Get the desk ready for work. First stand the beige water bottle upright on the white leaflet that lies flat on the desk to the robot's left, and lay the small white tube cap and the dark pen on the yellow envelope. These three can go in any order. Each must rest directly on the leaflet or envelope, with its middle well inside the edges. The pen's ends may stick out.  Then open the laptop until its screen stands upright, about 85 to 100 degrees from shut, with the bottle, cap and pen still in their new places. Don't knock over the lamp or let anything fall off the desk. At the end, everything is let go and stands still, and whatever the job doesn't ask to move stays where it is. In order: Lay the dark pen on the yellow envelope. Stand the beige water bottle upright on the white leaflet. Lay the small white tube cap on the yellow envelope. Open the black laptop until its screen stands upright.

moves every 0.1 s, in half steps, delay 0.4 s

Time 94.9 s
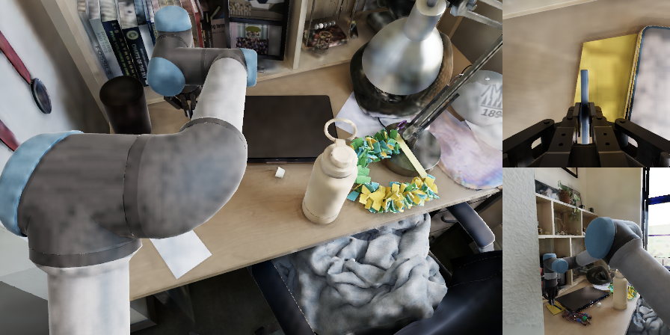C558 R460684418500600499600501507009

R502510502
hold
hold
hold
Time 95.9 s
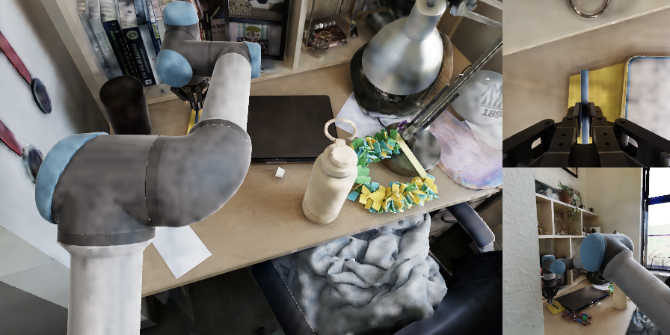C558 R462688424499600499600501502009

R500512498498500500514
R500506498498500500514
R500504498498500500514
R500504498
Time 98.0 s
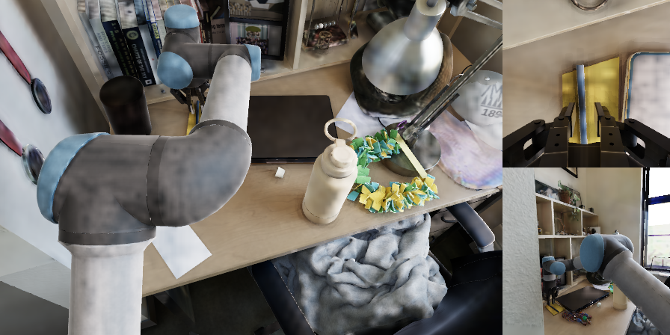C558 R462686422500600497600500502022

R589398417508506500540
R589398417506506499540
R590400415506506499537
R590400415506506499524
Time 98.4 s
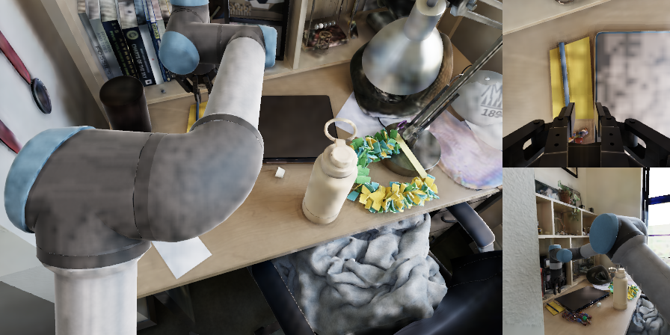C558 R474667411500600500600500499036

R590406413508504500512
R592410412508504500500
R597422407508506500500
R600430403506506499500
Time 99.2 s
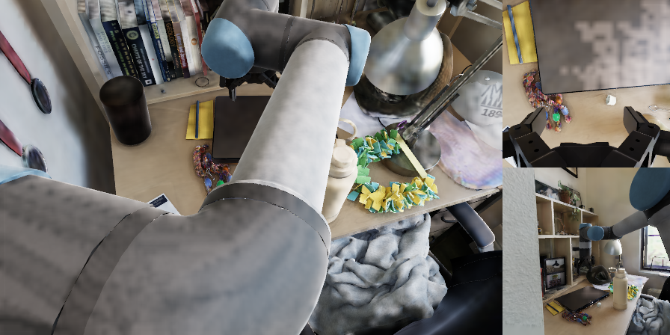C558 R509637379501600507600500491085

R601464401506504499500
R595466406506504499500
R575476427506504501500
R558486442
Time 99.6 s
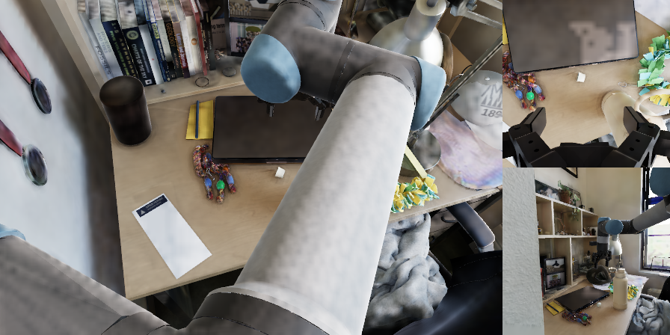C558 R528630360501600510599500488085

R533502468
R516514481
R503512494
R500504498
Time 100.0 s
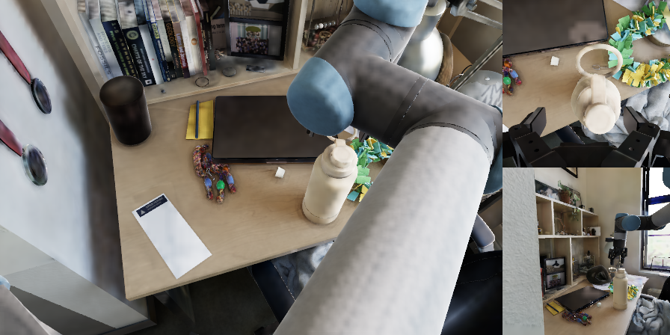C558 R543627345501599513599501485085

hold
hold
hold
hold
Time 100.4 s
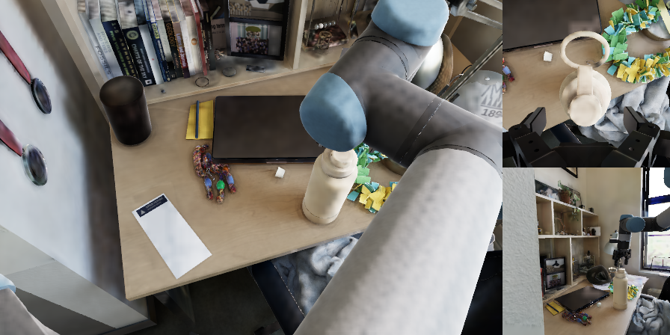C558 R545629343501599513599501485085

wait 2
R500510500
R500522500
R502546502
R501562504
R501562504
R501550504
R499534504
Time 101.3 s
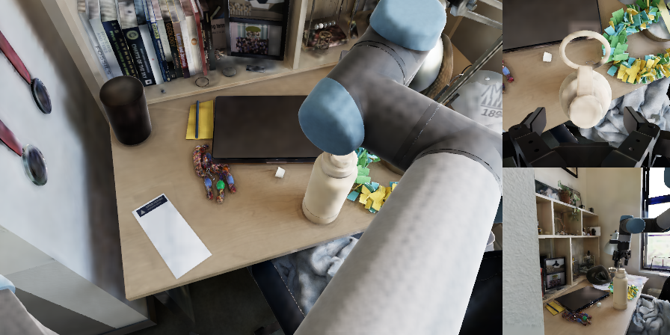C558 R545631343502599513599500485085

R499528504
R497516504
R498510502
R498506502
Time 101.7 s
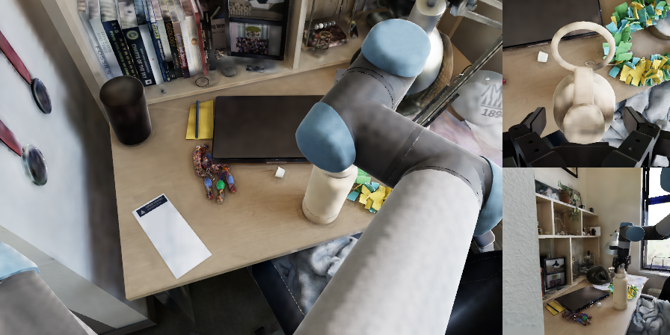C558 R546641344502599513599500485085

R498504502
R498504502
R498504502
hold
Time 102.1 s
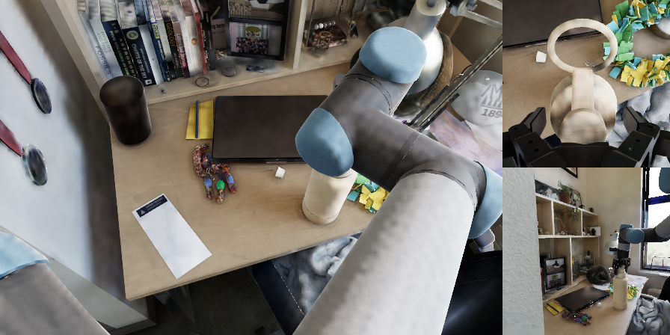C558 R546642344502599513599501485085

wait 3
R500500500500500498460
R500498500500500498460
R500498500500500500460
R500498500500500500460
R498486500500500500460
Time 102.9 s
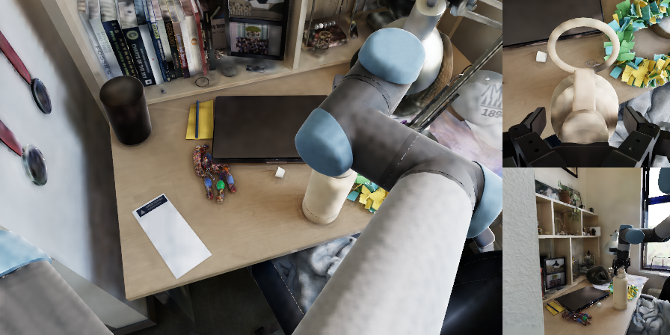C558 R546643344501599513599501485084

R496478499502500500460
R480454496502500500460
R470440496
R441444491
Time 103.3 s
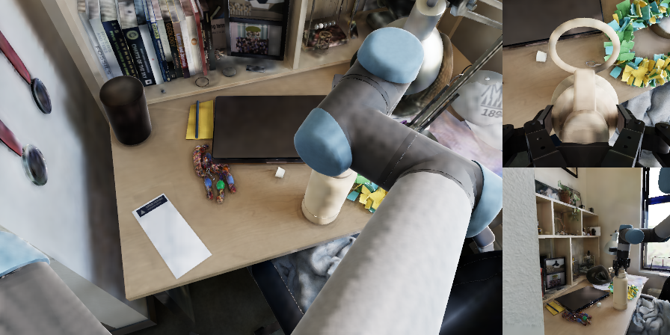C558 R546643344502599513599500485065

R421460487
R390478481
R376486478
R362492475
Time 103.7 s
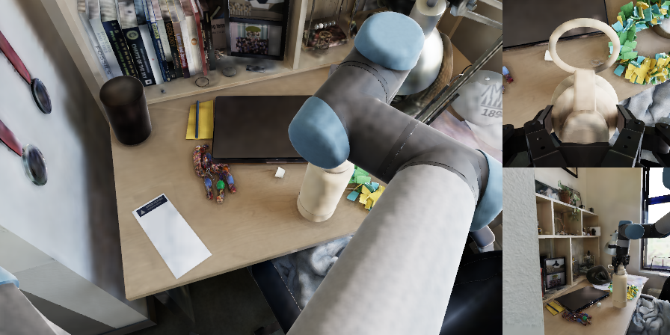C558 R540635343501599513599501485065

R362492475
R362492475
R362494475
R362494475
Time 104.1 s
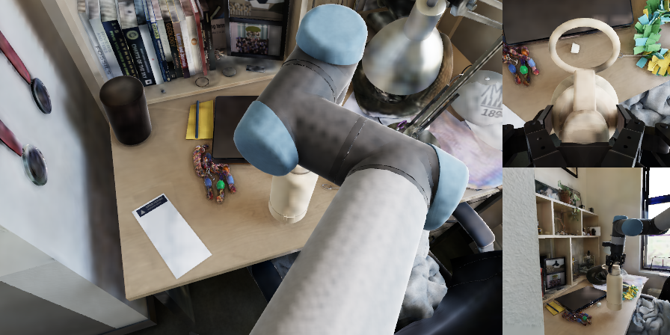C558 R518633339501599513599501485065

R362494475
R362492475
R362494475
R374494476
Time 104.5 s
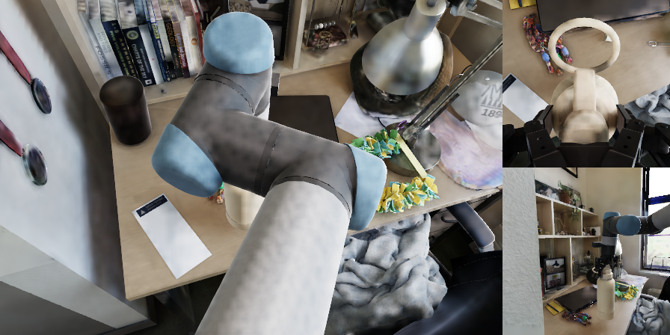C558 R492632335501599513599501485065

R384496478
R414508483
R435520487
R469526494
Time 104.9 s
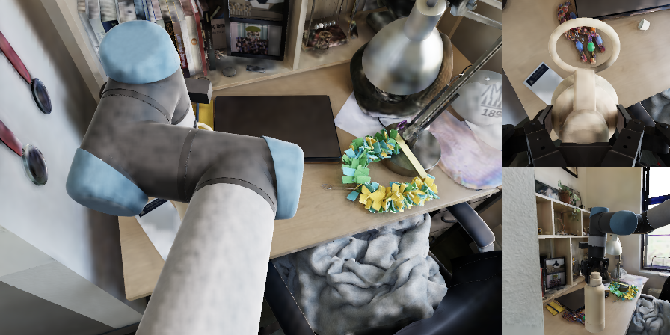C558 R470632331501599513599501485065

R486524497
R500514502
R500506502
hold
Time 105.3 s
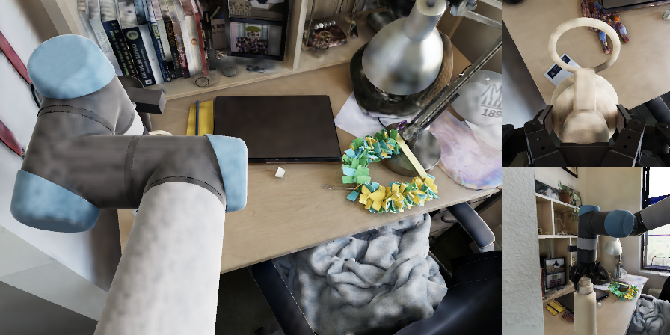C558 R455634328501599513599501485065

hold
hold
hold
hold
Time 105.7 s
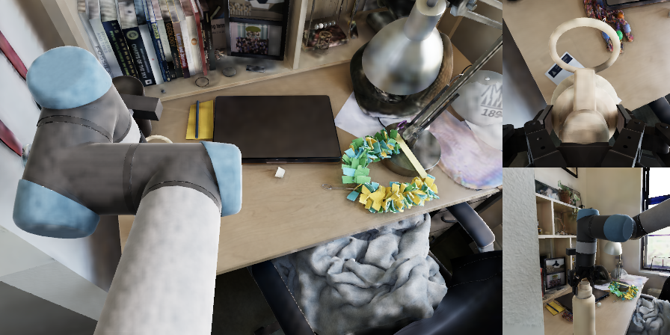C558 R453637328501599514599501485065

hold
R498504500
R496510499
R494518499
R494520499
R496520499
R498516500
R500510500498500500520
R500504500498500500520
R500502500498500500520
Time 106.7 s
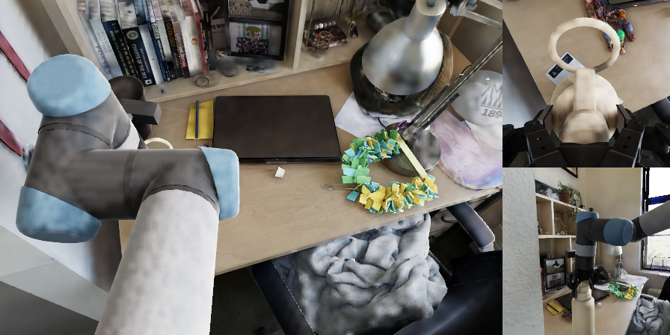C558 R452640328501599514599501485065

R500500500500500500514
hold
hold
hold
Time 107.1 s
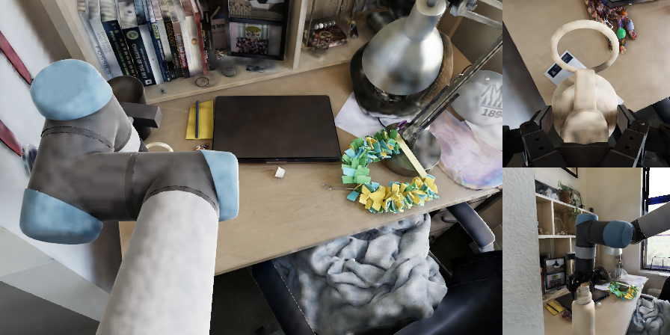C558 R452641328502599513599500485084

R500490498
R500478498
R503450496
R507430497
R529428508500502502500
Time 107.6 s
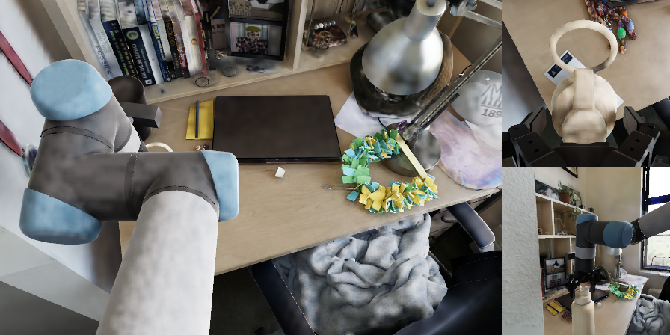C558 R452641328502599513599500485085

R549438522498504502500
R581462544498506502500
R598478560498506502500
R617496571496508501500
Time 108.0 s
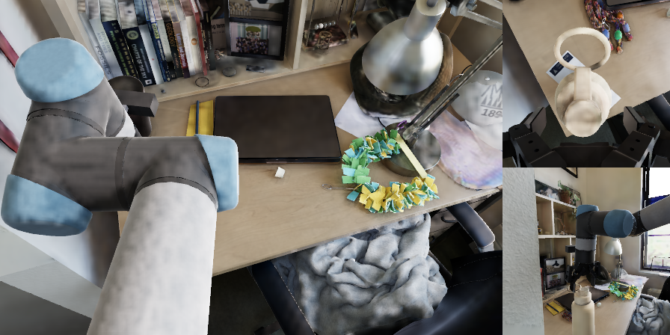C558 R453632328502599513599500485085

R621500572494508501500
R619526570494510501500
R613548567496510501500
R598580560496510501461
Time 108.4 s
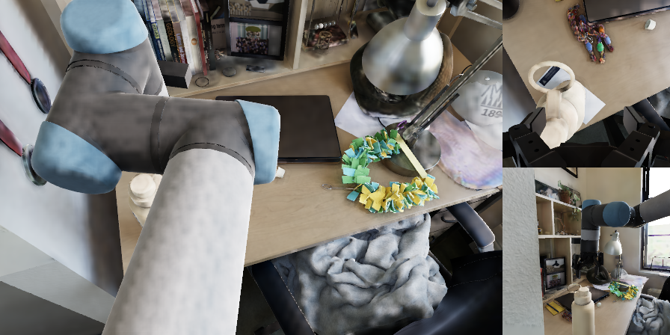C558 R470626337501599511598501481085

R587596554496508501461
R577612545496508501462
R573616543493508503478
R572618540493510503493
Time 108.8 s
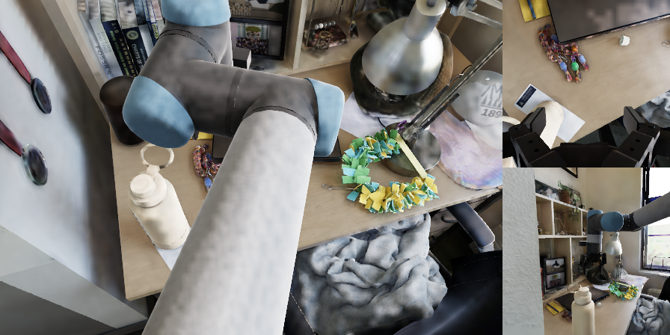C558 R489631348501600507597501476084

R572620540493508503500
R572616540496508501500
R570614540496508501500
R561596534496508499500
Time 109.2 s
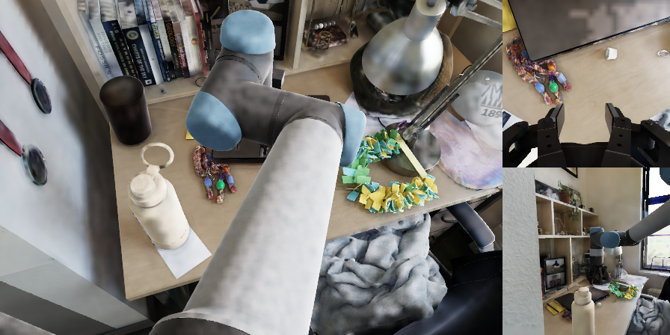C558 R504654358500600504595501470046

R552582528496506499500
R537552519
R526536513500504502500
R513514505
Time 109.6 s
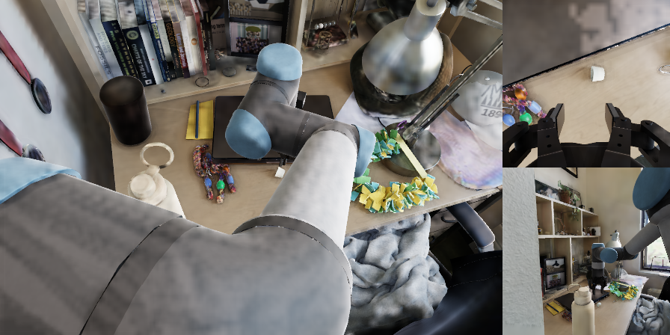C558 R516674365500600501594500465046

R507508503
R506500501
R504500501
R504500501
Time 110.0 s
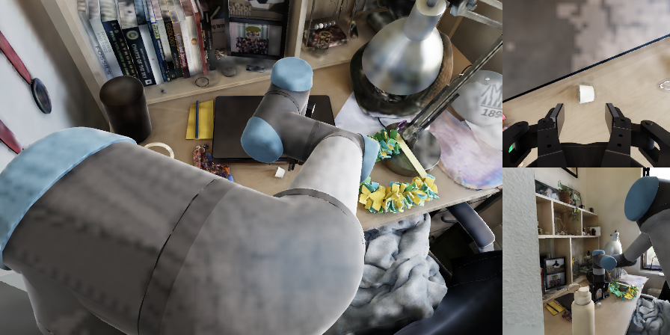C558 R521682368499600500593501463046

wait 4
R500508500
R502516502
R502534502500496500500
R499546504
R500544502
R498536500
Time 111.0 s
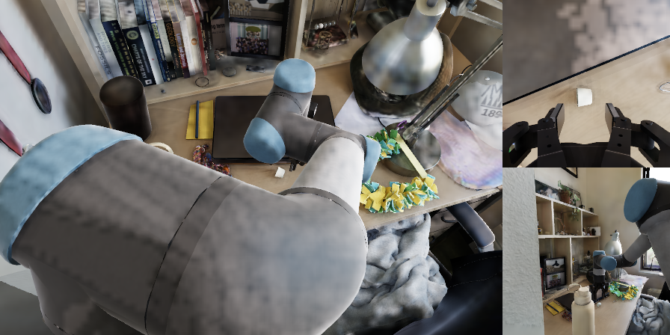C558 R521683369500600500593501463046

R496526497
R496524497
R496514497
R497510495
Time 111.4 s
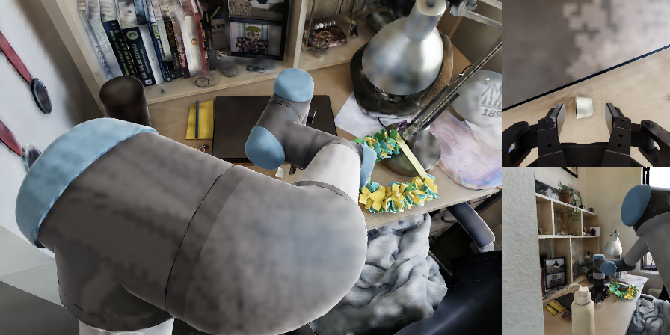C558 R522690370500600501594500465046

R497504495
R497504495
R497504495
R496504497
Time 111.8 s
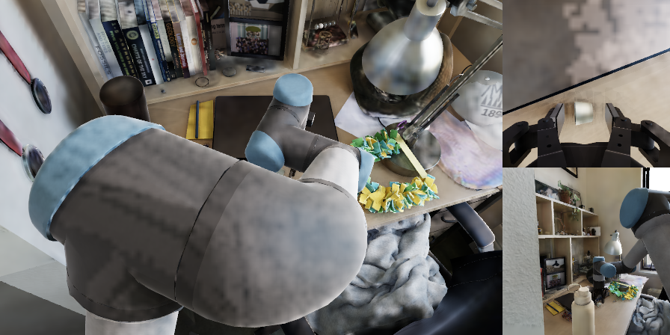C558 R522692370500600501594500465046

R496502497
hold
hold
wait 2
R500498500500498500460
